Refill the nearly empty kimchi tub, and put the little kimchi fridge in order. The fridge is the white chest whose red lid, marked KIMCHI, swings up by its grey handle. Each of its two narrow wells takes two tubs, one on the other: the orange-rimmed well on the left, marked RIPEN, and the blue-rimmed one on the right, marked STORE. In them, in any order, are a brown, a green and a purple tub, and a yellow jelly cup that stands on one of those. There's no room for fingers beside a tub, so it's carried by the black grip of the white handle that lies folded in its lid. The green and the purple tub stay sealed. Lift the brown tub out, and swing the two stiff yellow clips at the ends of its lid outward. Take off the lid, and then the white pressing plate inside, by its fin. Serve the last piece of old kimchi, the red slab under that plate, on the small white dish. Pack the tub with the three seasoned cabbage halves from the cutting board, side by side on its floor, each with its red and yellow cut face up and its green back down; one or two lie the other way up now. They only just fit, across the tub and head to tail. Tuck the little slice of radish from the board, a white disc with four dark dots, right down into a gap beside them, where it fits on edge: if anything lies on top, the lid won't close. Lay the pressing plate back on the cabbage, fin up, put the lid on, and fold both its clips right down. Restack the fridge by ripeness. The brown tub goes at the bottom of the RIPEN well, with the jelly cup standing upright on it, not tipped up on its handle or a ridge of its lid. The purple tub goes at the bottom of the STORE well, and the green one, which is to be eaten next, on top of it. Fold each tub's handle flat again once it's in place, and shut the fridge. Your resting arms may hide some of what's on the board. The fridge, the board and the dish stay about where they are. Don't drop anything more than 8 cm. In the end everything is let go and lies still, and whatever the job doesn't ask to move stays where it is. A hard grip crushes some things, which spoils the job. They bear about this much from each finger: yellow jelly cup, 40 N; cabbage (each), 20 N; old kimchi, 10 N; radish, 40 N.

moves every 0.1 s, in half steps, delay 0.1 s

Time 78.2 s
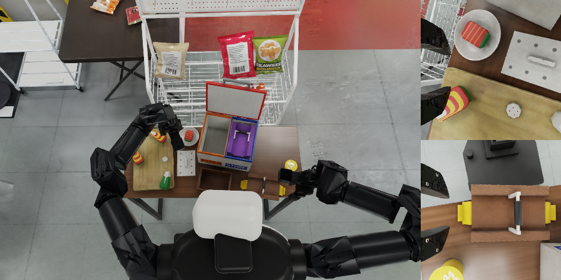C568 R582820318483598503516500599047e639708267 L450813387491598518407498462055e419727305

L456498495500462498500
L454498495498460498500
L454498496498460498500
L456496497498462498500
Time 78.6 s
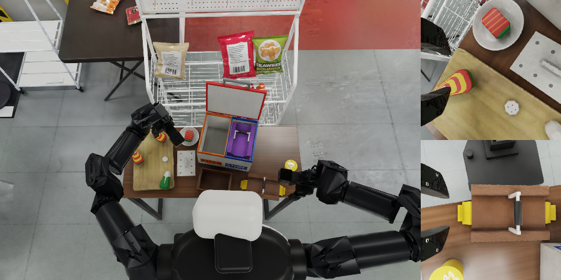C568 R582820318483598503516500599047e639708267 L441812386487598514422499437056e415729302

L474498497500478498500
L478502497500482498500
L474506497500476500500
L470504496498476500500
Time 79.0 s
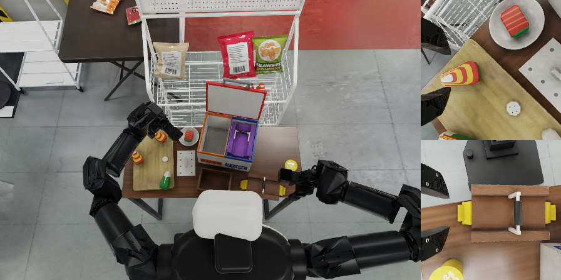C568 R582820318483598503516500599047e639708267 L435811386486598512435500424056e413731300

L482504496498486500500
L490508499500494500500
L496514498
L496518498500498500500
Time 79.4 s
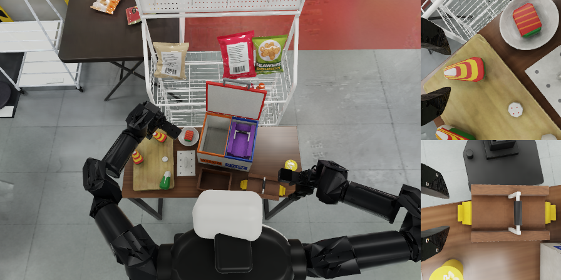C568 R582820318483598503516500599047e639708267 L432813386485598510442500418056e413731299

L496518498
L496518498500498500500
L498514498
L498508498
